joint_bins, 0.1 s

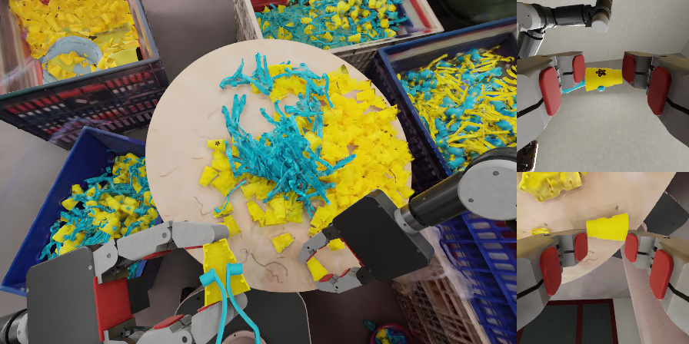R joints -51 98 -123 43 46 -89 -93, 319 -177 32, -35 40 -85, -87 -48 13, 50. L joints -91 -96 92 -73 -112 81 -71, 370 21 395, 22 -89 41, 97 24 0, 51. Camera 393 9 668, 27 -10 -96, -7 -99 9

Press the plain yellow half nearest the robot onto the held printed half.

125 127 128 139 127 123 135 121 128 128 128 128 128 128 128 122
